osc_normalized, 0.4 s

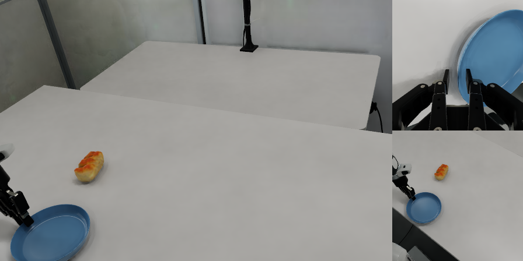R 310 196 29, 2 -41 -91, 5 -91 41, 30. Camera -13 -629 731, 68 49 -55, 51 -85 -12

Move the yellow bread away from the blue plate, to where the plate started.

[0.007, 0.077, 0.175, 0.010, 0.003, 0.006, 0.32]
